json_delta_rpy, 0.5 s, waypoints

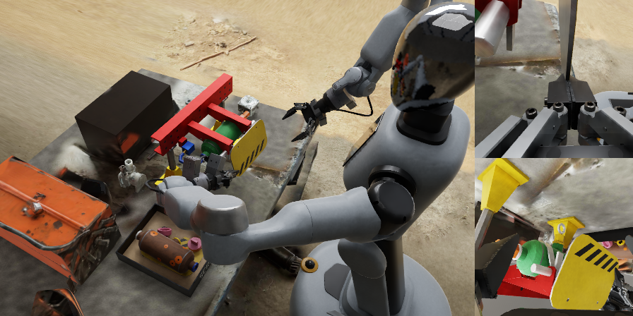R 374 -181 203, 60 43 -67, -70 69 -19, 97. L 439 63 188, -20 -86 -47, -96 7 27, 3. Camera 40 778 1189, 32 -58 -75, -87 -49 1

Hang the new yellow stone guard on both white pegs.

{"right": {"position": {"x": 0.0, "y": -0.1, "z": 0.0}}, "left": {"position": {"x": 6.2, "y": -1.2, "z": -1.1}, "rotation": {"roll": -0.2, "pitch": -0.1, "yaw": 0.1}, "grip": 0.00}}
